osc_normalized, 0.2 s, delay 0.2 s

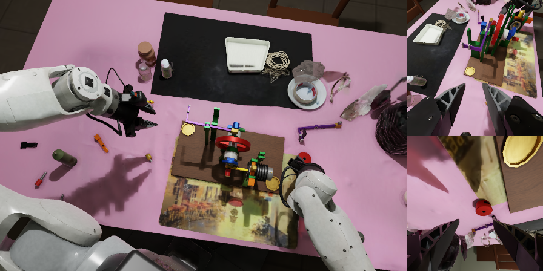R 500 -200 87, 55 -8 -83, 13 99 -1, 66. L 338 290 204, 34 -43 -84, -78 -63 0, 33. Camera 152 -5 960, 28 17 -95, 53 -85 0

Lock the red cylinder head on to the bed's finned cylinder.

[0.023, 0.028, -0.041, 0.000, 0.000, 0.000, -0.68, 0.000, 0.000, 0.000, 0.000, 0.000, 0.000, 0.15]
